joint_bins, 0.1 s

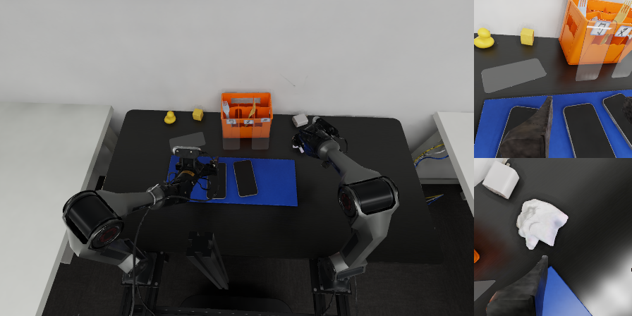R joints 18 102 -69 -27 51 74, 386 -264 95, 31 -25 -92, -66 -75 -2, 100. L joints -38 87 -31 -46 -28 15, 339 124 109, 81 -24 -54, -18 -97 17, 85. Camera -112 -9 921, 49 2 -87, 3 -100 0

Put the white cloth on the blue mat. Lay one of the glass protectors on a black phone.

129 133 123 126 130 135 255 125 136 122 124 122 131 214
